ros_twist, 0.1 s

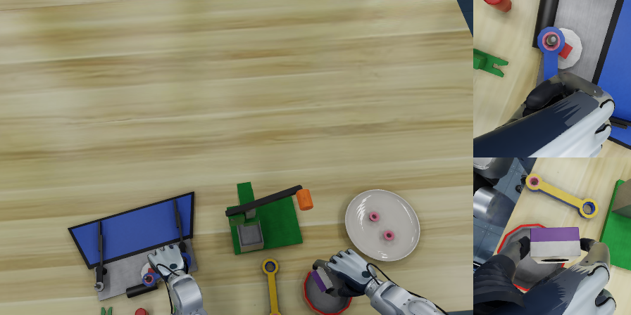R 187 -133 141, -8 46 -89, 90 41 13, 45, tips 15 66 138, 16 125 135, -1 78 86, -15 79 84, -29 84 78. L 252 213 66, 2 12 -99, 89 45 7, 28, tips -6 78 133, -8 120 132, 4 82 83, 18 84 81, 32 88 73. Camera 71 45 1030, 43 0 -90, -5 -100 -2

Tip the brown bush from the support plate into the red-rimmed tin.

right_twist: {linear: {x: 0.037, y: 0.006, z: 0.018}, angular: {x: 0.54, y: -0.02, z: -0.41}}
right_gripper: {position: 0.000}
right_thumb: {thumb_x: 0.000, thumb_y: 0.000, thumb_z: 0.000}
right_index: {index_x: 0.000, index_y: 0.000, index_z: 0.000}
right_middle: {middle_x: 0.000, middle_y: 0.000, middle_z: 0.000}
right_ring: {ring_x: 0.000, ring_y: 0.000, ring_z: 0.000}
right_little: {little_x: 0.000, little_y: 0.000, little_z: 0.000}
left_twist: {linear: {x: 0.000, y: 0.000, z: 0.000}, angular: {x: 0.00, y: 0.00, z: 0.00}}
left_gripper: {position: 0.032}
left_thumb: {thumb_x: 0.000, thumb_y: 0.000, thumb_z: 0.000}
left_index: {index_x: 0.000, index_y: 0.000, index_z: 0.000}
left_middle: {middle_x: 0.000, middle_y: 0.000, middle_z: 0.000}
left_ring: {ring_x: 0.000, ring_y: 0.000, ring_z: 0.000}
left_little: {little_x: 0.000, little_y: 0.000, little_z: 0.000}
